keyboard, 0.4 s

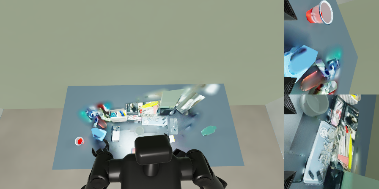R 135 1390 206, -23 69 68, 95 1 31, 103. L -389 1424 144, -58 47 66, 75 0 66, 103. Camera 1516, 0 92 39, 100 0 0

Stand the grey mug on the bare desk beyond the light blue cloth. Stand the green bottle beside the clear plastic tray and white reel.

R> d108 r21 s7 i3 e15 j1 L> d91 r10 w11 k4 e17 l3 x1
